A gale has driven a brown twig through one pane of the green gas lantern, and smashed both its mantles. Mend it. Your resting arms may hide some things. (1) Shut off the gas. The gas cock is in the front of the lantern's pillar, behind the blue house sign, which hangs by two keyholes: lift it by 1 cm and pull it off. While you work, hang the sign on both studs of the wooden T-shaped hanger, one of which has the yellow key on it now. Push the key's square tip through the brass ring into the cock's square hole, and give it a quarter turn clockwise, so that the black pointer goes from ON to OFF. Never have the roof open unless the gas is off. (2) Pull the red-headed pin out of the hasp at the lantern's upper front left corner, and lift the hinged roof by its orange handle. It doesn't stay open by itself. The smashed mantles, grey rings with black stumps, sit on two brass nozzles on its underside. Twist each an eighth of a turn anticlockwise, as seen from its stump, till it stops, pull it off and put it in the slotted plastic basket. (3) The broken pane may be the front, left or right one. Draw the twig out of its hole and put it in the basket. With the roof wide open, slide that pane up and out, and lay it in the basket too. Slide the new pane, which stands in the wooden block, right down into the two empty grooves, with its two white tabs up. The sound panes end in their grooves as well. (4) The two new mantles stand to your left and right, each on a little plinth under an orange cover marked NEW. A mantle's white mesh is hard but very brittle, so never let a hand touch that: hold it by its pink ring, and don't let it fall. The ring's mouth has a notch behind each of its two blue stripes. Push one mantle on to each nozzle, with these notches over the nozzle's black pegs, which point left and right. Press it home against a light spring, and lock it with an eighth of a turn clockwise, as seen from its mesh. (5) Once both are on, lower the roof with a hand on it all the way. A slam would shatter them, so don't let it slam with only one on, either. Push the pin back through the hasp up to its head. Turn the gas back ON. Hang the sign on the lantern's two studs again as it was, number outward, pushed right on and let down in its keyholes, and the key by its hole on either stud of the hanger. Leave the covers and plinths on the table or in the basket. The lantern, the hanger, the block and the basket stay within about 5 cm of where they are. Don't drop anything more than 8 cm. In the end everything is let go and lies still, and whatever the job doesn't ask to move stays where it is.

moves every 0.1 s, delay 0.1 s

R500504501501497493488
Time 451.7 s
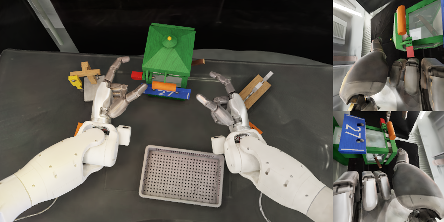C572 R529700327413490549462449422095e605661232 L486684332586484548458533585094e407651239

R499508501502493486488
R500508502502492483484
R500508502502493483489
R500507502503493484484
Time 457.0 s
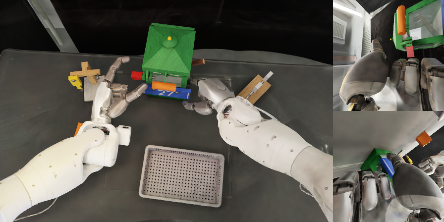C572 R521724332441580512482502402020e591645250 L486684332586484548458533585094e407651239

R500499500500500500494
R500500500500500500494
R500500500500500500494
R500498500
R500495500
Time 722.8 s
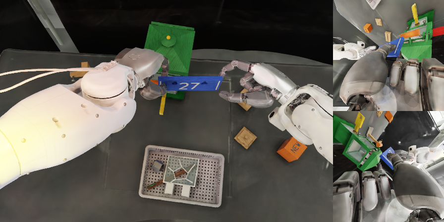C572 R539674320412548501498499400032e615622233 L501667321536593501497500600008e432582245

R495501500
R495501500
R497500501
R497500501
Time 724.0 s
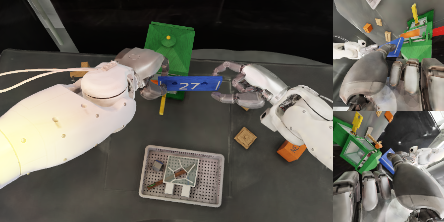C572 R535675320412548501498498400032e614625234 L501667321536593501497500600008e432582245

R496500500
R498500500500500501469
R499500501500500501469
R500500501500500500494
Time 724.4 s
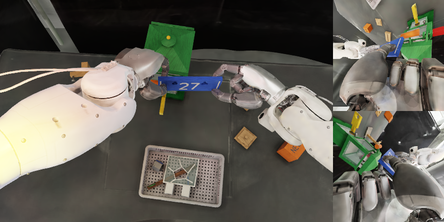C572 R534675320412548501498498400008e614625234 L501667321536593501497500600008e432582245

R500499500500500500494
R500499500500500500494
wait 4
L500501500500500500526
L500501500500500500526
L500500500500500500518
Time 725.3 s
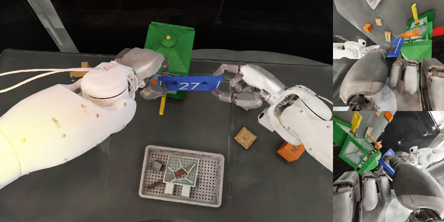C572 R534675320412548501498498400008e614625234 L501667321536593501497500600019e432582245

hold
hold
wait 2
L496498500
L492496500
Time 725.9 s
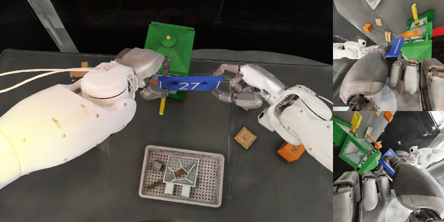C572 R534675320412548501498498400008e614625234 L501667321536593501497500600029e432582245

L491496500
L492496500
L493496500
L494497500
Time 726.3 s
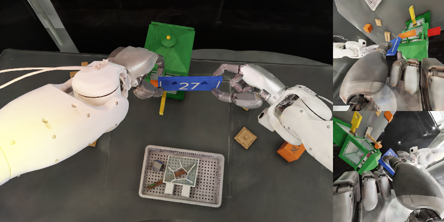C572 R534675320412548501498498400008e614625234 L498665321536593501497500600029e430581243

L495498500
L494494500
L492489500
L492488500
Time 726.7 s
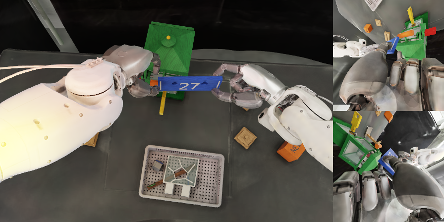C572 R534675320412548501498498400008e614625234 L495663321536593501497500600029e428580242

L493489500
L496494500
hold
hold
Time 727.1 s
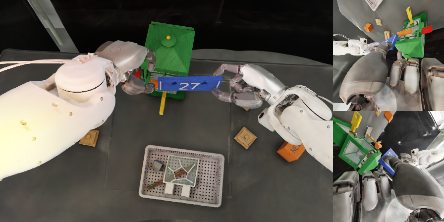C572 R534675320412548501498498400008e614625234 L493659321536593501497500600029e426579240

hold
L499502500e500500501
L498506500497498500500e501502502
L496512500493496499500e502504505
L494518499490494497500e503506507
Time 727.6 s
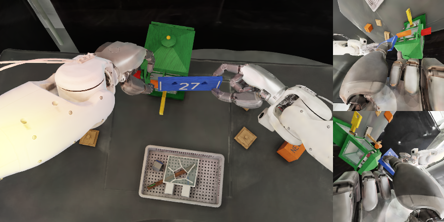C572 R534675320412548501498498400008e614625234 L492661321536593499495503600029e426580241

L493523499488492496500e504508508
L492527498486490496500e505510510
L492531496484489496500e506511511
L491534495482487495500e506513512
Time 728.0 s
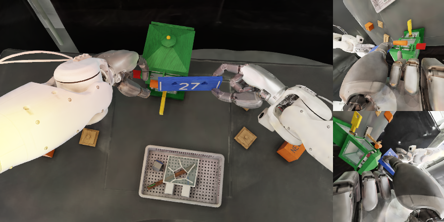C572 R534675320412548501498498400008e614625234 L489671320543589487483522596029e428583244

L492535494481486494500e507515513
L493536494480486493500e507517514
L495536493480485492500e508519514
L497535492480484491500e508520513
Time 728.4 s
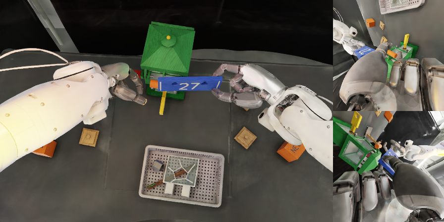C572 R534675320412548501498498400008e614625234 L486686317556578473468551580029e431590250

L499534492480484491500e508522513
L500532493480484490500e508523513
L502530494481484489500e509524512
L503529496482484489500e509525511
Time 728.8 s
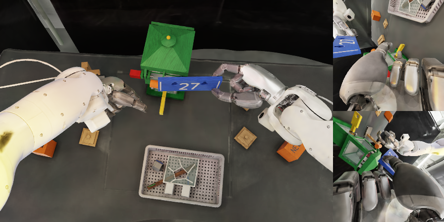C572 R534675320412548501498498400008e614625234 L487699314575559469462576552029e434599255

L504527498484485489500e508526510
L505524500486485488500e508526508
L506522501487485488500e508525507
L506520503488486488500e508525506
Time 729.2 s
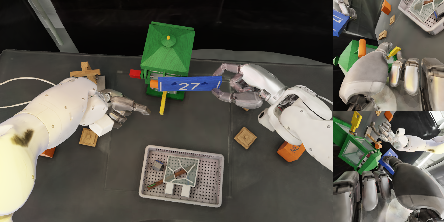C572 R534675320412548501498498400008e614625234 L489709314590537477468592525029e437610259

L505518504489486488500e508524505
L505516505491487489500e507523503
L504514506493489489500e507521502
L503512506494489490500e506520502
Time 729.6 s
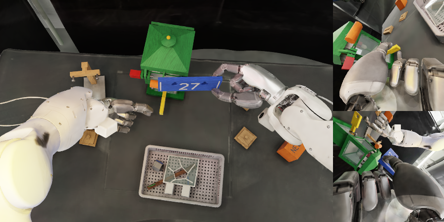C572 R534675320412548501498498400008e614625234 L491715316598518492483598506029e440620261

L503510505495490491500e505517501
L503508505497492492500e505516500
L502507505498494494500e505514500
L502505504498495495500e504511500
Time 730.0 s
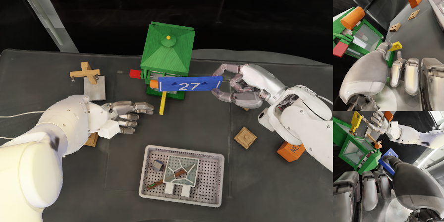C572 R534675320412548501498498400008e614625234 L492719319600505505495600499029e443627261

L502504502498496496500e502508500
L501503501499498498500e501505500
Le501502500
hold
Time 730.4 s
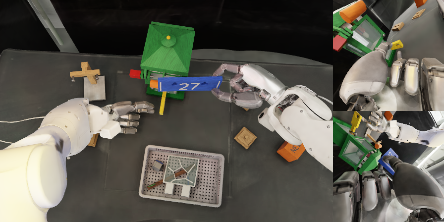C572 R534675320412548501498498400008e614625234 L493720320599500510500600497029e443630261

hold
hold
hold
L505501503498500500513
L510501507497500500513
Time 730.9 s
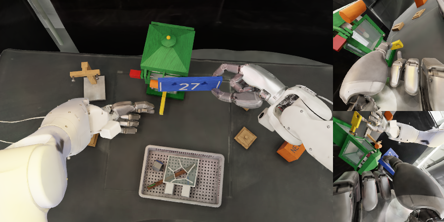C572 R534675320412548501498498400008e614625234 L493720321599500510500600496032e444630261

L508501505498500500507
L507502504
L510502507
L510502506
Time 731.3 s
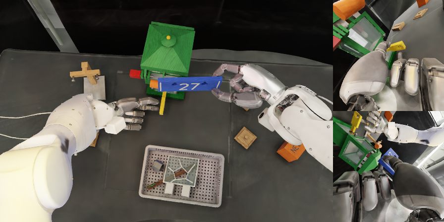C572 R534675320412548501498498400008e614625234 L497720323600500510500600494040e445633261

L509503505
L510503506
L510503505
L505502503500500500468
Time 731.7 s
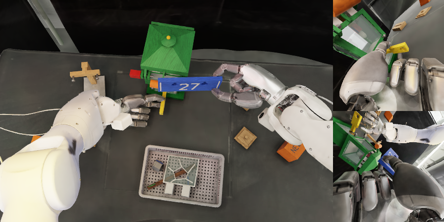C572 R534675320412548501498498400008e614625234 L501721326600500510500600494040e447636261

L501501500500500500468e495502499
L500500500500500500488e494500500
L499500500500500500488
L500500500500500501488
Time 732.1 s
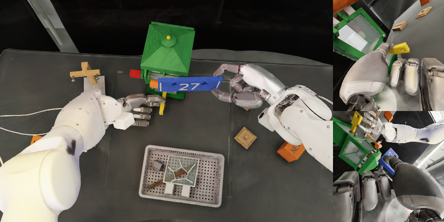C572 R534675320412548501498498400008e614625234 L502721326600500510500600494024e447637260

L499499500498501500490
L499498500496501500490
L498499495497501500490
L497499491
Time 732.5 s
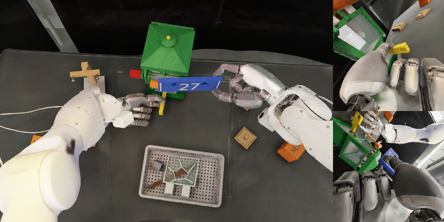C572 R534675320412548501498498400008e614625234 L501721326600501509500600491024e447637260

L497500490
L498499494
L499499495
L499500494
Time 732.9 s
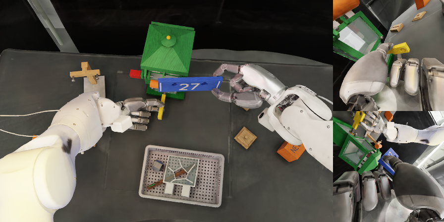C572 R534675320412548501498498400008e614625234 L501721322600501508500600490024e445634261

L498500494
L498499495e492496500
L499499495e492496500
L498500496
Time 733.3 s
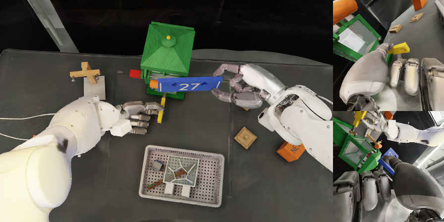C572 R534675320412548501498498400008e614625234 L500721319600501508500600490024e444632261

L499500498
L499494498
L498489495
L498487495
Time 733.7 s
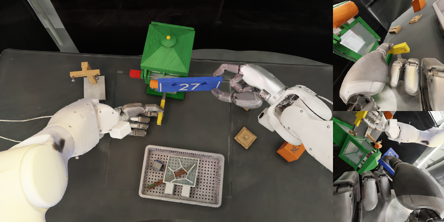C572 R534675320412548501498498400008e614625234 L500720317600501508500600490024e443630261

L499492498
L499497501
hold
hold
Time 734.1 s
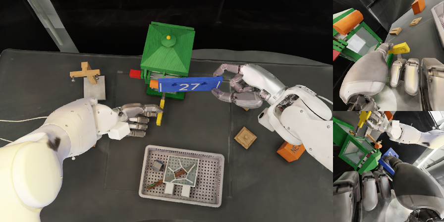C572 R534675320412548501498498400008e614625234 L500717317600501508500600490024e441626261

L497501501499496499490e495501499
L491504502496488496490e482505497
L483506504491478492490e466509493
L474506506488470489490e454512487
L468501508487466489490e447513480
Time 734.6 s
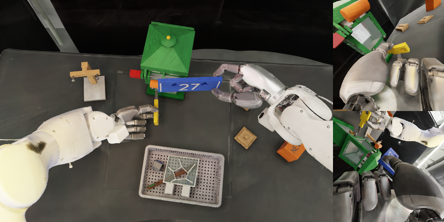C572 R534675320412548501498498400008e614625234 L495718318595494531512598483024e431628258

L462495509487467489490e445511474
L459488509488470490490e449509470
L460484507490475493490e455505470
L466484505493481495490e466502474
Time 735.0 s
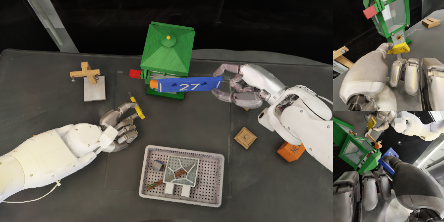C572 R534675320412548501498498400008e614625234 L481715322570491571536590476024e411633248

L478489503496489497490e480501483
L491496501498496499490e492501493
L498500500
hold
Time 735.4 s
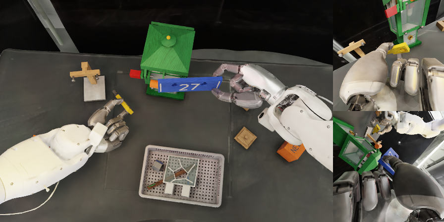C572 R534675320412548501498498400008e614625234 L473711323559492580543587477024e403633242

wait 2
L500500501499499499490e500501499
L499501502497497497490e499505498
L499502504494494493490e498509496
L498503506491490489490e497514493
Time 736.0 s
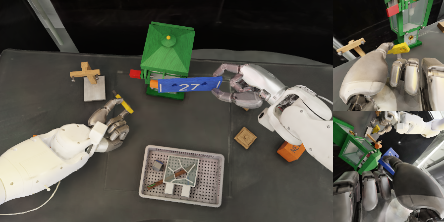C572 R534675320412548501498498400008e614625234 L473711324556493583547585476024e403635241

L495503507489488486490e496518491
L491504507487486484490e495519488
L487505507485484482490e494521486
L482505507485484480490e494521483
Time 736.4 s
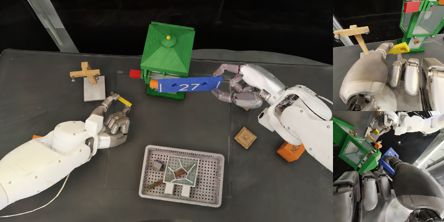C572 R534675320412548501498498400008e614625234 L470712327537498593569567474024e401642237

L476503507485483478490e493521481
L471502506485483477490e493519480
L468501505486484476490e493517479
L465500504488484477490e493515479
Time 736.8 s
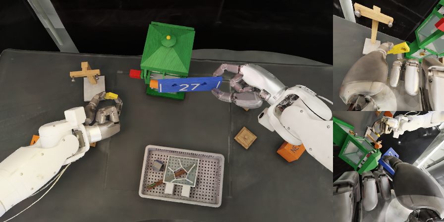C572 R534675320412548501498498400008e614625234 L460712331514510598592535483024e398650229

L462499503490485479490e494513479
L462497502492486480490e494510481
L465496501494488483490e495507483
L470496500496491486490e496506486
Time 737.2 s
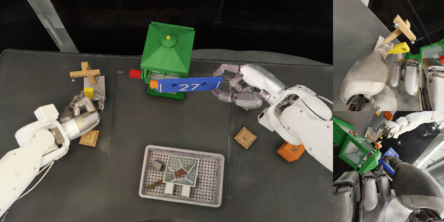C572 R534675320412548501498498400008e614625234 L444711333498522598600503501024e396655221

L477497500498493490490e497504489
L487498500499496494490e498502494
L495499499e499500498
hold
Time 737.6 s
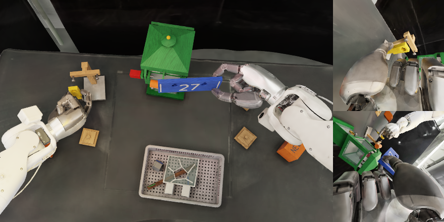C572 R534675320412548501498498400008e614625234 L435709333493525597599490510024e395657217

hold
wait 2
L500499504
L500499507
L501498508499500500490
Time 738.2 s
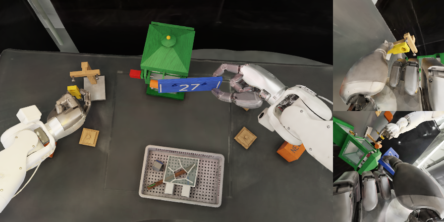C572 R534675320412548501498498400008e614625234 L435709333493525597599490510024e395657217

L501498507
L501498504
L501499504e505509499
L500500506e506510500
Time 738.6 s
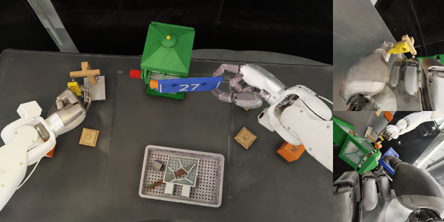C572 R534675320412548501498498400008e614625234 L435708336493526596599490510024e396658219

L500502505
L500500505
L500500504
L500500503
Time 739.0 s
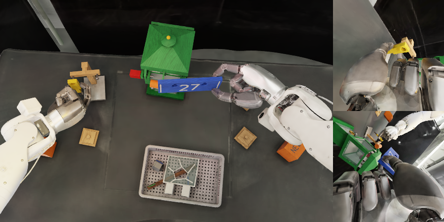C572 R534675320412548501498498400008e614625234 L435709338493526596599490510024e398660219

L500500503
L501500503e505507499
L501500503e505508499
L501501503
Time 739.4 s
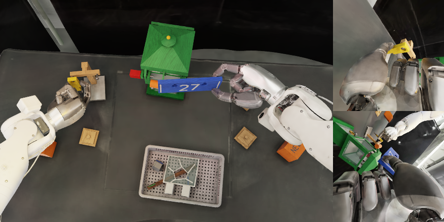C572 R534675320412548501498498400008e614625234 L435708339493526596599490510024e399661220

L500500503
L500500503
L500500504
L500500504
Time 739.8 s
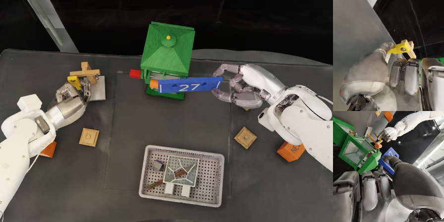C572 R534675320412548501498498400008e614625234 L435709341493526596599490510024e400662220

L500501502
L501502500
L501502500e504506498
Le504506498
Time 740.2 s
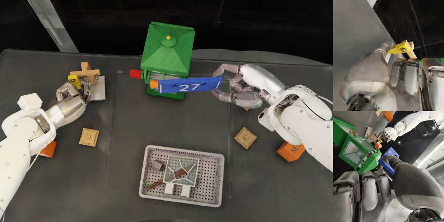C572 R534675320412548501498498400008e614625234 L435709341493526596599490510024e401663221

L501502500
hold
hold
hold
L500500500500500501526
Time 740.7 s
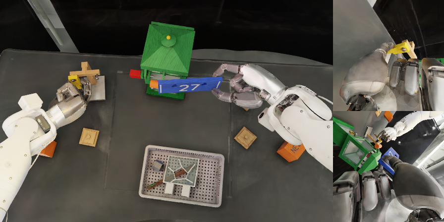C572 R534675320412548501498498400008e614625234 L435710341493526596599490510024e402664221

L500500500500500501526
L499500500500500500517
hold
hold
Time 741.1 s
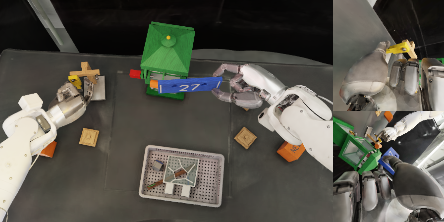C572 R534675320412548501498498400008e614625234 L435710341493526596599490510044e402664220

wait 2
L500498494
L501497489
L499498487
L499498489
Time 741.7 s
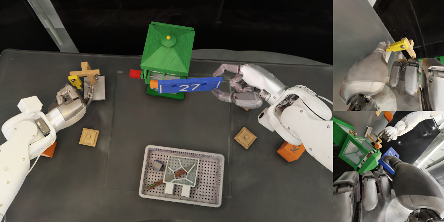C572 R534675320412548501498498400008e614625234 L435709338493526596599490510044e400663218

L499498490
L500498491
L500498492
L500498493
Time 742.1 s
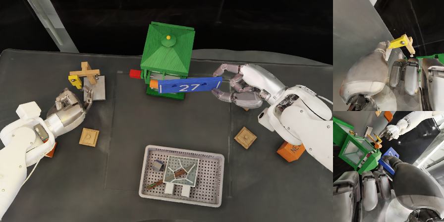C572 R534675320412548501498498400008e614625234 L435707335493526596599490510044e397662215

L499498494e499503492
L499498494e499504492
L501500494
L500494495
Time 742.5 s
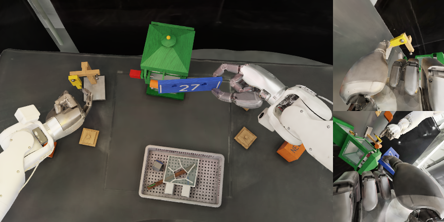C572 R534675320412548501498498400008e614625234 L435706332493526596599490510044e396662212

L500489495
L499488494
L499491495
L499497498e500503495
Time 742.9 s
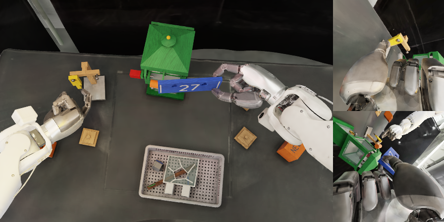C572 R534675320412548501498498400008e614625234 L436702330493526596599490510044e394660210

Le502505497
L501502499
hold
hold
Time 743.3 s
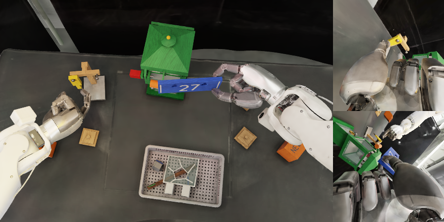C572 R534675320412548501498498400008e614625235 L435701329493526596599490510044e394661209

R495523493498499494495e496502504
R487565478494496484495e490505512
R486571472494496483495e488506514
R492535485497498492495e494503507
R498506497
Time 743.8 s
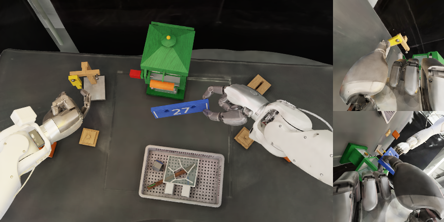C572 R530696313422562495501492400008e611626238 L435701329493526596599490510044e394661209

hold
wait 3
R497507506501502502495e495506506
R489525519502506506495e481520518
R478545528504511510495e465537528
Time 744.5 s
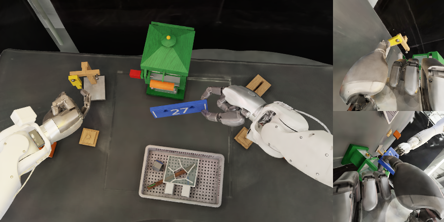C572 R529699315421561498498493400008e608630240 L435702329493526596599490510044e394661209

R470556526506513510495e455549527
R469554516506512508495e456549518
R478536506504508505495e469534509
R490515501501503502495e488514502
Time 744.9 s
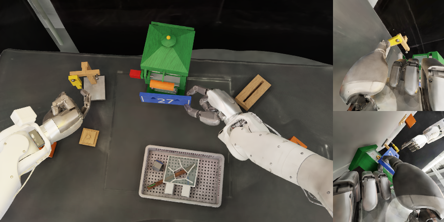C572 R518719325415549517481500402008e593646249 L435702329493526596599490510044e394661209

R498503501
hold
hold
hold
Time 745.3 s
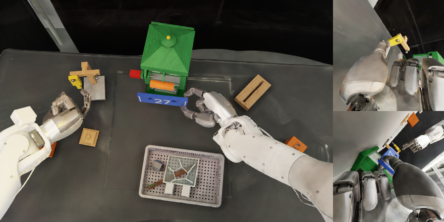C572 R517721325414549518479500402008e590649249 L435702329493526596599490510044e394661209

R500500503498502500495
R500499507497504501495
R500499507497504502495
R501500506
R501500506
